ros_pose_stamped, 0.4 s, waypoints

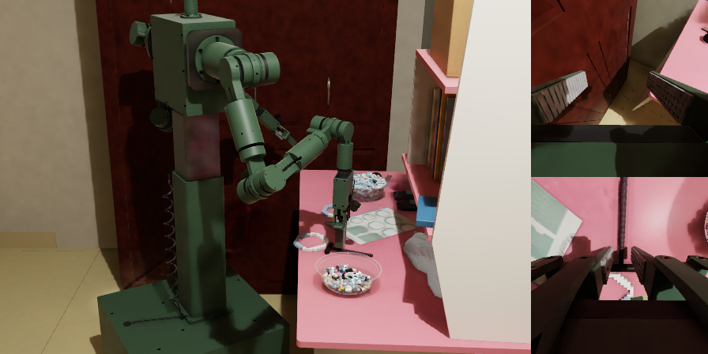R 286 -545 39, 0 1 -100, -74 -68 -1, 28. L 568 240 103, 71 4 -70, 1 -100 -4, 85. Base. Head -49 46. Camera -733 -1943 869, 45 83 -34, 88 -48 0
right_pose: {position: {x: 0.2858, y: -0.5447, z: 0.0394}, orientation: {x: -0.915, y: 0.403, z: 0.002, w: 0.004}}
right_gripper: {position: 0.0283}
left_pose: {position: {x: 0.5684, y: 0.2404, z: 0.1028}, orientation: {x: -0.922, y: 0.000, z: -0.386, w: 0.020}}
left_gripper: {position: 0.0852}
base: {forward: 0.0000, left: 0.0000, turn_left: 0.000}
head: {pan: -0.860, tilt: 0.798}

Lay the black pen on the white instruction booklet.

right_pose: {position: {x: 0.2870, y: -0.5438, z: 0.0304}, orientation: {x: -0.913, y: 0.409, z: 0.000, w: 0.004}}
right_gripper: {position: 0.0295}
left_pose: {position: {x: 0.5685, y: 0.2402, z: 0.1031}, orientation: {x: -0.922, y: 0.000, z: -0.386, w: 0.019}}
head: {pan: -0.858, tilt: 0.799}
